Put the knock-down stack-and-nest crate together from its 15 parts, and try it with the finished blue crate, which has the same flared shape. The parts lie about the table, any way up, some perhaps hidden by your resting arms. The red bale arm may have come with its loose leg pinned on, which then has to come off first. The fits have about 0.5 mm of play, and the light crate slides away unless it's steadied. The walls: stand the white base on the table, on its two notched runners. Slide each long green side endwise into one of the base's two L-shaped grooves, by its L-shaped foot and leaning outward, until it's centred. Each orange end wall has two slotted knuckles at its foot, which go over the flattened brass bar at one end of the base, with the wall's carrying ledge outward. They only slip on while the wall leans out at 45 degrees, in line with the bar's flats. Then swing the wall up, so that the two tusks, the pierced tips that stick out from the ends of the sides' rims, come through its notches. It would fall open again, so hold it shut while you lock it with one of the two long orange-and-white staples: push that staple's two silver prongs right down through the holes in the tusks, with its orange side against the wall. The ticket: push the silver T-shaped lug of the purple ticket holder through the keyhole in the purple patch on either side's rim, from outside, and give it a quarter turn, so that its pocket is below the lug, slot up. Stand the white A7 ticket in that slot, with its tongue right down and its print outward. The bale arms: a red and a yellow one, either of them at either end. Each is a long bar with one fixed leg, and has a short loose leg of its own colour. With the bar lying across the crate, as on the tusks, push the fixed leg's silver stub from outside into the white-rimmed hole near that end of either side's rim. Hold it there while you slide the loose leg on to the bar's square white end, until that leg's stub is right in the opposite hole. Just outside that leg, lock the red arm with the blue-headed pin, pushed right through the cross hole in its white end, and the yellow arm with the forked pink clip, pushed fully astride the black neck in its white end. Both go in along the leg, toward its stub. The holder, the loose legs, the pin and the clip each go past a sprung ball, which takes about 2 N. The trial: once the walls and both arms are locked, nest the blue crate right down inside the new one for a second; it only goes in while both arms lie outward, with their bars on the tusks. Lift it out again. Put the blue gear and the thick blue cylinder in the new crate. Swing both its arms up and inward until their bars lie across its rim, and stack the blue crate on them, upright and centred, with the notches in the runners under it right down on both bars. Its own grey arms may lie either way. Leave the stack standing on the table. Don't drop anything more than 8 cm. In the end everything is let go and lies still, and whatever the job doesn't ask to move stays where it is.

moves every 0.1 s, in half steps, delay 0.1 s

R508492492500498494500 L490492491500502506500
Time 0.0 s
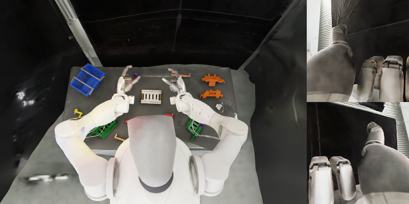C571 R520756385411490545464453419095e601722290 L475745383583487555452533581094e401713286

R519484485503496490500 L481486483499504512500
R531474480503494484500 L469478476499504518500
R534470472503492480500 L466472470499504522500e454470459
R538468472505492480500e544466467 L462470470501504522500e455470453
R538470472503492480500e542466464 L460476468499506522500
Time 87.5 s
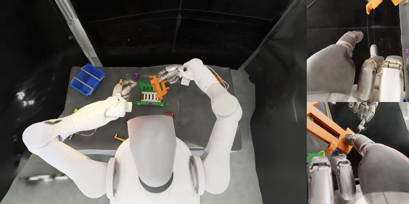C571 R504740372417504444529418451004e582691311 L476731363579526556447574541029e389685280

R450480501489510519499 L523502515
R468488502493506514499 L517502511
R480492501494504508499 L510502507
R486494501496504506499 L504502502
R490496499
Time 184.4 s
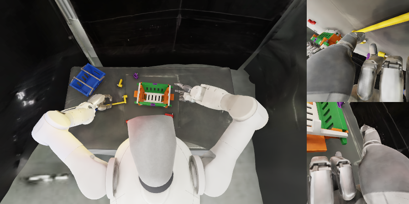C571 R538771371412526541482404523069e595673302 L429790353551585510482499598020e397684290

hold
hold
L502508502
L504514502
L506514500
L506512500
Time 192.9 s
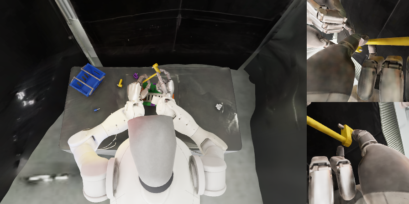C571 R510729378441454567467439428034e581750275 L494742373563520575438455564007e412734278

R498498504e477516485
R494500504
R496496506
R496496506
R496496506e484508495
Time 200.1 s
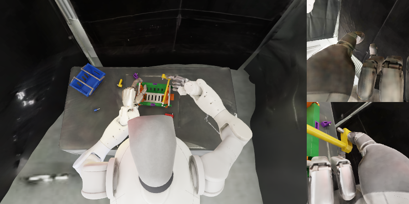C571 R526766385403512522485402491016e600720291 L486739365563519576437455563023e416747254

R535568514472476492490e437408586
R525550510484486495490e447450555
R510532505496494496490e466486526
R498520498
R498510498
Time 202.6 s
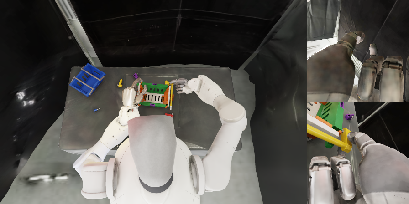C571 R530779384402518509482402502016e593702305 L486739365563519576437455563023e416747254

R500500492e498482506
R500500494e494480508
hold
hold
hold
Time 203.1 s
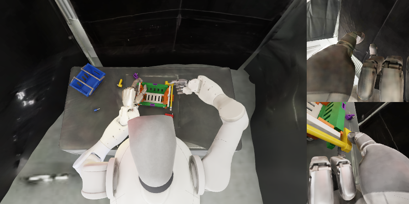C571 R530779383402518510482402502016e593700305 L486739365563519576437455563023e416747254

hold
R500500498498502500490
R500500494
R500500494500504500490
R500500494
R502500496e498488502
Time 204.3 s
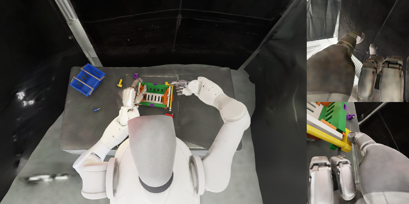C571 R530779381402518512482402503016e593698305 L486740365563520575438454564023e415747254

L469534516484508529505
L459546522480512539505
L450552525477514547505
L444560529475514553500
L442562531475514553500
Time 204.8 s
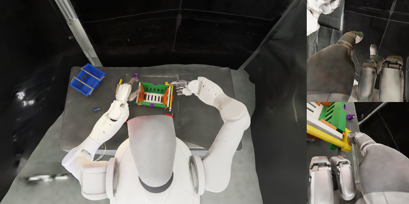C571 R530779381402518512482402503016e593698305 L475754371555559559467450580029e405737260

L444560531475514553500
L444560531475514553500
L444560531473516552500
L446558531473516552500
L446556533475514553500
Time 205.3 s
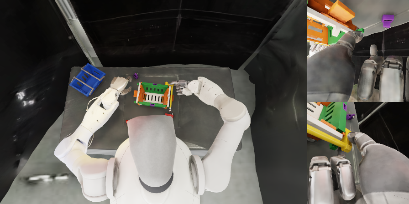C571 R530779381402518512482402503016e593698305 L460772379522592533503466594029e401727273

L448556531475514551500
L450556531475516551500e526452576
L460546526479512543500e526452570
L466528524486510533500
L479524515489508521500
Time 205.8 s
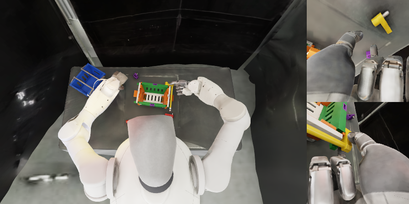C571 R530779381402518512482402503016e593698305 L447787385482598511524493597029e407718289

L489514509493504512500
L494508506498502508500e507474522
L496506504498502506500e505468520
L494498508
hold
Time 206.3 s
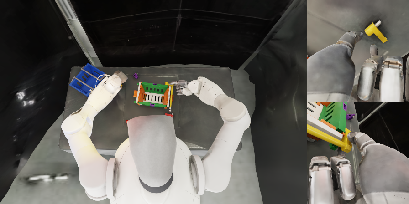C571 R530779381402518512482402503016e593698305 L445790387475597508527499596029e410714294

hold
hold
L498506502
L496512502
L496512502
L496512502
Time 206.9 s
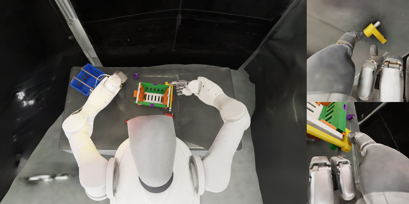C571 R530779381402518512482402503016e593698305 L444791387475597508527499596029e411714295

L496510502e504486508
L496510500500498502500e501484510
L496504504
L498506502
L496508502
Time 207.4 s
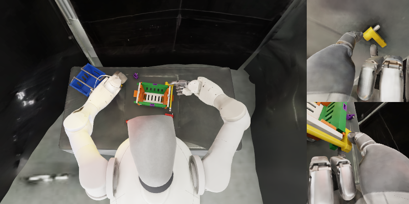C571 R530779381402518512482402503016e593698305 L444793388474596508526499597029e412712296

L498506502
L500506500
L498506500
L498508500
L498508502
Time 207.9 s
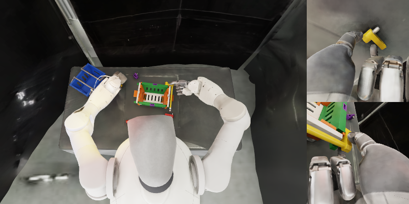C571 R530779381402518512482402503016e593698305 L443795388475596508526499597029e413713296

L498508500e504492506
L498508500e502492506
L498504504
L498506502
L498504500
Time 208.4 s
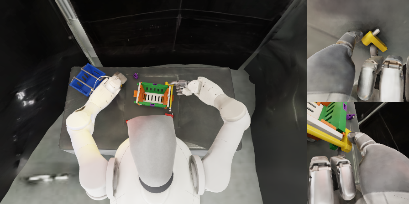C571 R530779381402518512482402503016e593698305 L443797388475596508526499597029e414713297

hold
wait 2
L502504500502500500492
L502506500502500500492
L502506500500500500495
L502504500
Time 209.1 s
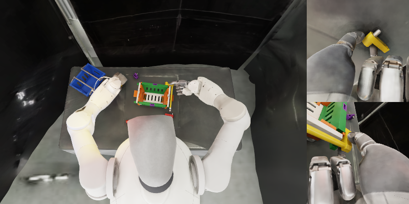C571 R530779381402518512482402503016e593698305 L443798388475596509526498597022e415713297

L502502498500500500479
L500502500500500500480
L500500500500500500487
L500500498500500500487
L500500500500500500487
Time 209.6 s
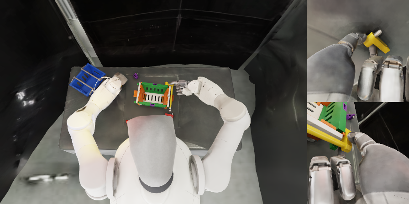C571 R530779381402518512482402503016e593698305 L443798388475596509526498596015e414713297

L498488500
L500476500
L500472502
L500482502
L498480502
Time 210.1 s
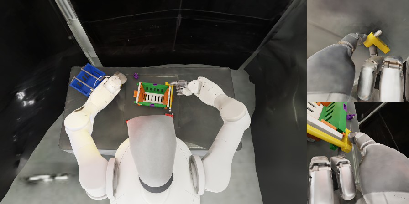C571 R530779381402518512482402503016e593698305 L443795388475596508526498596015e413711297

L500474500
L500470502
L500480500
L500492502
hold
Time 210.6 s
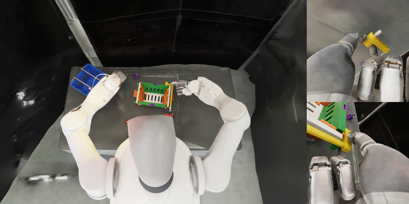C571 R530779381402518512482402503016e593698305 L443789388475596509526498596015e410709296

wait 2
L506486494500504500490
L515474487500508498490
L525454477502514498490
L534438470502520498490
L540422464502526498490
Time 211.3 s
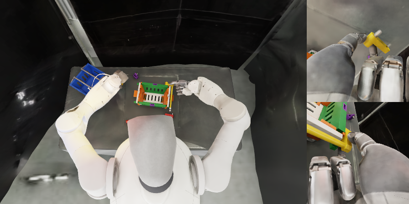C571 R530779381402518512482402503016e593698305 L449780383477597512537497593015e405705294

L549412457502530498490
L551430455502532498490
L553452453504532496490
L568476442504540496490
L580490433504546496490e496474502
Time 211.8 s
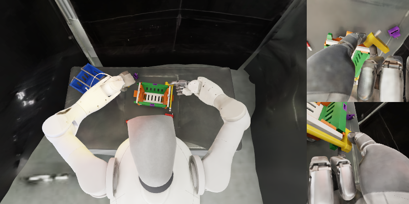C571 R530779381402518512482402503016e593698305 L465764369486597521565493576015e399697290

L589496425502550494490e502474508
L591496425504552494490
L591500421504552494490
L591500421504552494490
L591504425504552494490e534476534
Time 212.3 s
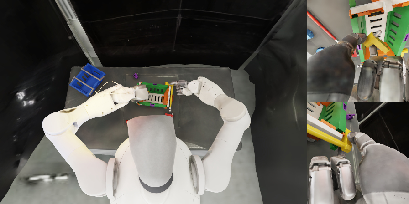C571 R530779381402518512482402503016e593698305 L490764348503596527593487536015e402694294

L591510425502550496490e546470541
L584526435504546496490
L576546436504544496490
L563550448502536496490e560498538
L552546461502530496490e562490536
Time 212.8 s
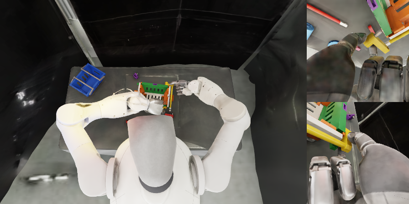C571 R530779381402518512482402503016e593698305 L511773330519595525598482494015e413693302

L535534484502520498490
L522528497500510500490
L510518503e533484516
L504510504e529470514
L504500506
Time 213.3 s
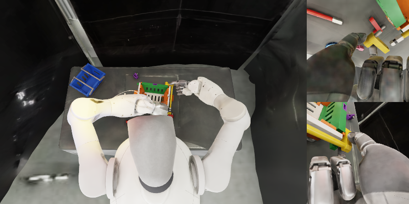C571 R530779381402518512482402503016e593698305 L516779328522595524597482484015e423691307

hold
hold
hold
L498500502500502498490
L496500504
L496502504e510484505
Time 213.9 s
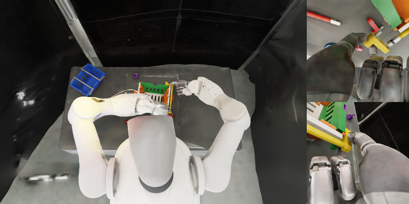C571 R530779381402518512482402503016e593698305 L516779329523594524597481484015e425689308

Le512484505
hold
hold
hold
hold
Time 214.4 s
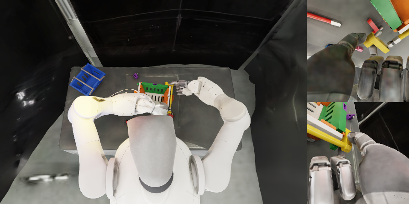C571 R530779381402518512482402503016e593698305 L516779329523594524597481483015e426688308

hold
L502500504
L502500506
L502500506
L502498506e522476507
L502500506e526470508
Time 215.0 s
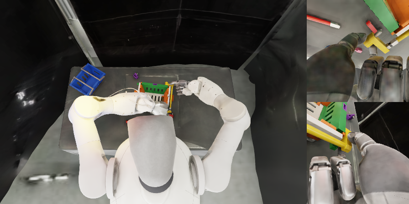C571 R530779381402518512482402503016e593698305 L516780331523595524597481484015e427687309

L502498508
L502498506
L502500506
Le514488503
Le512488503
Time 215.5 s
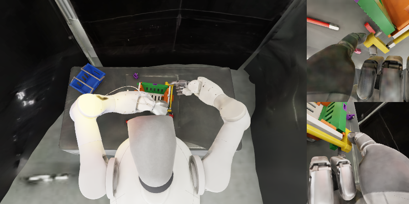C571 R530779381402518512482402503016e593698305 L516780332523594524597481484015e430684310

hold
hold
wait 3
L498500502500502498490
L496502502
hold
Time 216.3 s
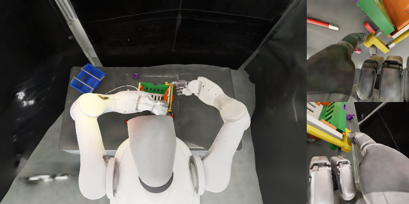C571 R530779381402518512482402503016e593698305 L516780333524594524596480483015e431683310

hold
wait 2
L500500504
L500500508
L502500506
L502500504
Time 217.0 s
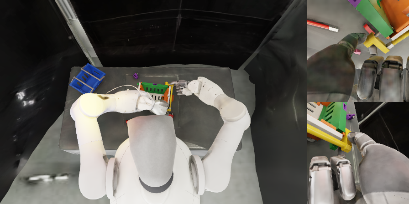C571 R530779381402518512482402503016e593698305 L516780334524594524596480482015e431683310

L502500506e518486503
L502500504e520484503
L502500506
L502500506
L502498504
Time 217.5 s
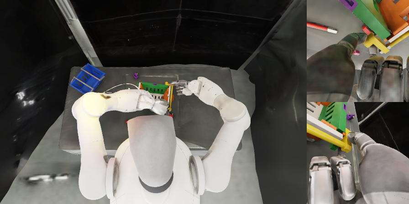C571 R530779381402518512482402503016e593698305 L516780335524594524596480483015e434681311

L502500504
L502500506e514492503
L500500504e516490503
L500498504
L500498502
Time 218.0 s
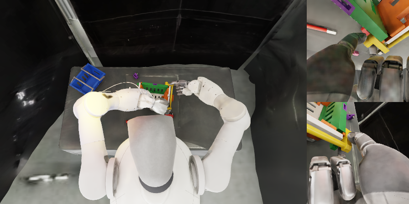C571 R530779381402518512482402503016e593698305 L516780336524594524596480482015e436680311

hold
hold
L502500500500502498514
L502500500500502498509
L500500500500500500505
hold
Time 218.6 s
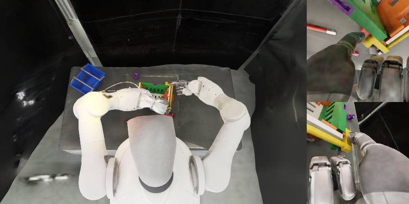C571 R530779381402518512482402503016e593698305 L516780337524594524596480482020e436680311

hold
hold
L500500500500500500516
L500500500500500500516
L500500500500500500508
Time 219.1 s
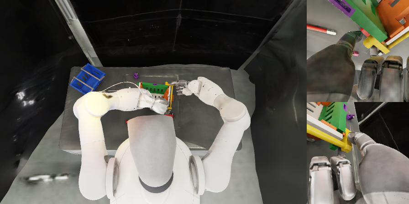C571 R530779381402518512482402503016e593698305 L516780337524594524596480482034e436680311

hold
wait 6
R500500500500500500514
R500500500500500500509
R500500500500500500506
hold
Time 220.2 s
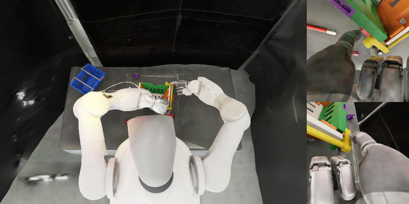C571 R530779381402518512482402503021e593698305 L516780337524594524596480482035e436680311

hold
hold
R500500500500500500515
R500500500500500500515
R500500500500500500508
hold
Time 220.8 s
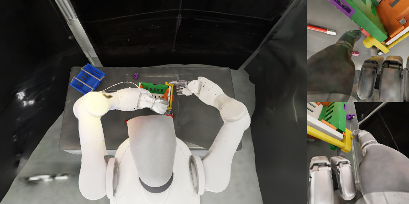C571 R530779381402518512482402503034e593698305 L516780337524594524596480482035e436680311

hold
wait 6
R514496499 L493500490
R530494498 L485502479
R540492494 L478502473
R545492491504498498500 L474502468
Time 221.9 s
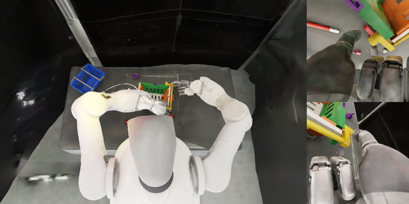C571 R536778380402518512482402503035e596696303 L514780332524594524596480482035e434679310

R534498476512490493500 L477502475
R520502463519486489500e519468489 L483502481e504480498
R507506442527478484496e523462485 L491500489e512478501
R498510426535470476500 L496498494
R497512420538468474500 L496500496
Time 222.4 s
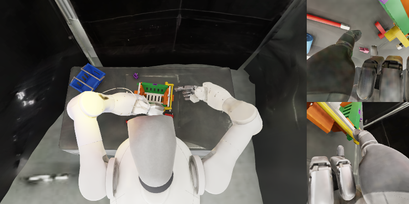C571 R540779367405531499470407477033e603690299 L510780328524594524596480482035e433675310

R497512418540466474500
R497514414540466474500 Le514490501
R495514416540466474500 Le518488503
R495514416540466474500
R495514414540466474500e517488479
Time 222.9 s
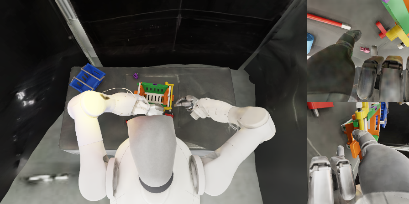C571 R539784342420558486464434434033e608683293 L510780328524594524596480482035e434674310

R495514416539466476500e511490487
R495516416539466476500
R493514415540466474500 Le520488501
R493514417538466474500 Le520488501
R494512434529472480500
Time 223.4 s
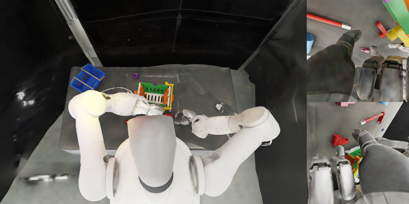C571 R537788319442580489480473406033e607680294 L510780327524594524596480482035e435673310

R495510446523480485500e474504525
R498508464517486489500e491510511
R499506478508492494500
R499502486506494496500
R499502490504496496500e513508491
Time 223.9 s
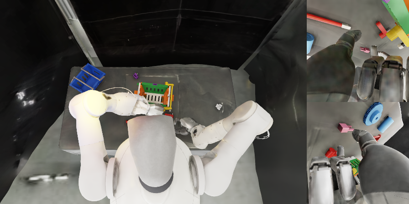C571 R537790310450587494491488401033e602680298 L510780328524594524596480482035e436673310

R500500496e513506491
hold
hold
hold
R496508500
R494514500
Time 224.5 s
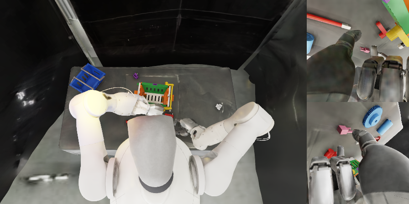C571 R536791309451587494491488401033e604682297 L510780328524594524596480482035e436672310

R494514500e519524485
R494512502e530526476
R498510502
R498510500
R496510500e519522481
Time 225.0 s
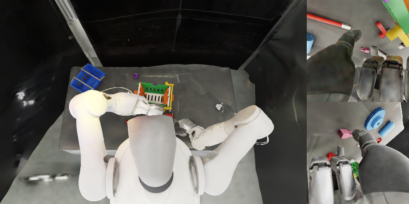C571 R535794309451587494491488401033e607687295 L510780328524594524596480482035e436672310

R496508502e526524473
R500508500500500502500
R498506500
R498504500
R496506500e522522473
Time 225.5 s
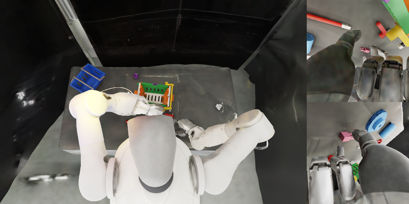C571 R534796309450587494492489401033e610691292 L510780328524594524596480482035e436672310

R496506502e526528466
R502508500
R498508500
R496508500
R496506500e511520481
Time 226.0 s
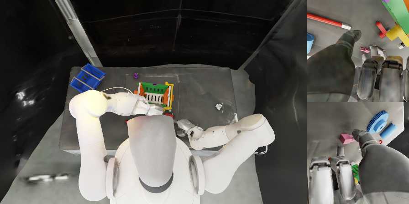C571 R533797309450587494492489401033e613695288 L510780328524594524596480482035e436672310

R496506500e516522475
R500506498
hold
hold
hold
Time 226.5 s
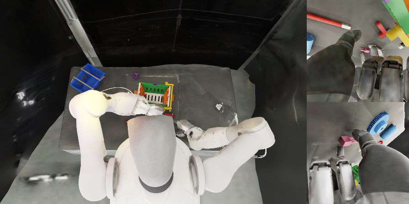C571 R533798309450587494492489401033e614698286 L510780328524594524596480482035e436672310

hold
R500502502500500500485
R500502502500500500485
R498502500500500500494
Re507512486
R498502500500500500484e509512485
R502502500500502500485
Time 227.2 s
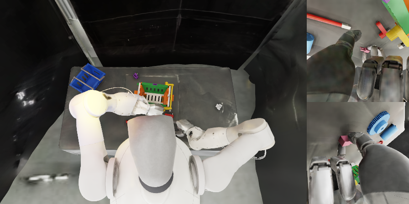C571 R532799309450586494492489401011e614699285 L510780328524594524596480482035e436672310

R502502500500500500492
R502502500500500500492
R500502500500500500492
R500490500
R502478500
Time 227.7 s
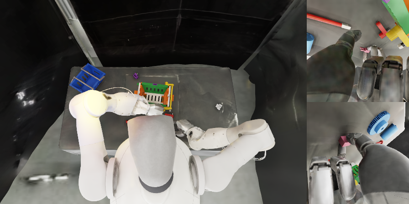C571 R532798309450587494492489401011e615699284 L510780328524594524596480482035e436672310

R500472502
R500482502
R500482502
R500474500
R502472500e518492469
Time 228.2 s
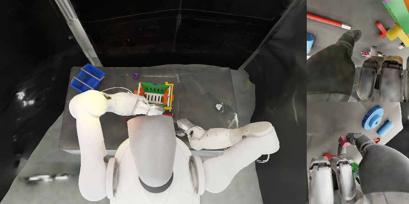C571 R532792309450587494492489401011e618696280 L510780328524594524596480482035e436672310

R502482502e511498477
R500494502
hold
hold
hold
